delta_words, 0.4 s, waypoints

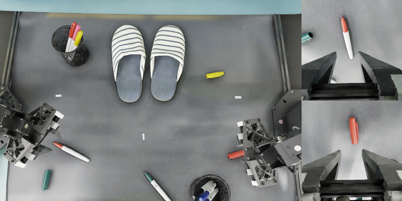R 235 709 66, -7 99 8, 18 9 -98, 32. L -262 701 91, 20 97 -11, 56 -2 83, 32. Camera 784, -1 96 28, 100 1 0

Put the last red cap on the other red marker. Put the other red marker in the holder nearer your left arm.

R right 2 down 9 away 4 tipaway 2 ccw 7 tipright 3 open 1 L left 3 down 15 ccw 1 tipleft 1 open 1
